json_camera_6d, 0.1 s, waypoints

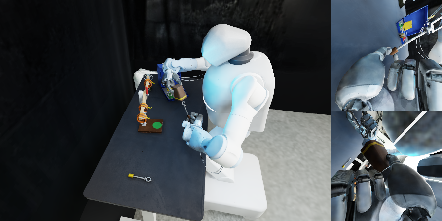R 70 -135 1217, 54 80 -27, 84 -47 28, 46, tips -58 -66 200, -55 -121 201, -27 -76 98, -7 -80 92, 11 -87 83. L 160 49 1297, -48 -39 79, 80 -57 20, 13, tips -44 85 193, -44 108 194, -22 76 100, -3 78 94, 16 85 83. Camera 973, 0 -74 -67
{"right": {"position": [0.070, -0.135, 1.217], "rotation": [-0.094, 0.371, 0.924, 0.836, -0.474, 0.275], "gripper": 0.046, "thumb": [-0.058, -0.066, 0.200], "index": [-0.055, -0.121, 0.201], "middle": [-0.027, -0.076, 0.098], "ring": [-0.007, -0.080, 0.092], "little": [0.011, -0.087, 0.083]}, "left": {"position": [0.160, 0.049, 1.297], "rotation": [-0.374, -0.720, -0.584, 0.795, -0.573, 0.197], "gripper": 0.013, "thumb": [-0.044, 0.085, 0.193], "index": [-0.044, 0.108, 0.194], "middle": [-0.022, 0.076, 0.100], "ring": [-0.003, 0.078, 0.094], "little": [0.016, 0.085, 0.083]}}

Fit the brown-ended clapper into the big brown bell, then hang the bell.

{"right": {"position": [0.070, -0.135, 1.217], "rotation": [-0.094, 0.372, 0.923, 0.836, -0.475, 0.276], "gripper": 0.000, "thumb": [-0.058, -0.065, 0.200], "index": [-0.055, -0.121, 0.201], "middle": [-0.027, -0.076, 0.098], "ring": [-0.007, -0.080, 0.092], "little": [0.011, -0.087, 0.083]}, "left": {"position": [0.151, 0.044, 1.282], "rotation": [-0.374, -0.719, -0.585, 0.795, -0.574, 0.197], "gripper": 0.000, "thumb": [-0.044, 0.085, 0.193], "index": [-0.044, 0.108, 0.194], "middle": [-0.022, 0.076, 0.100], "ring": [-0.003, 0.078, 0.094], "little": [0.016, 0.085, 0.083]}}
